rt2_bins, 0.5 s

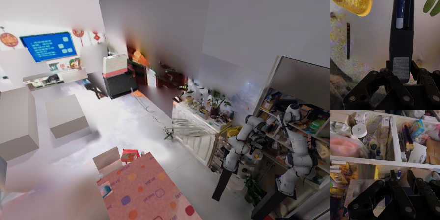R 354 -81 645, 55 -17 -82, 30 95 1, 28. L 367 65 12, 1 3 -100, 18 98 3, 42. Camera -1488 495 1805, 70 38 -61, 48 -88 0

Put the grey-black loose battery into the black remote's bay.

0 159 119 120 129 127 128 173 128 128 128 128 128 128 251
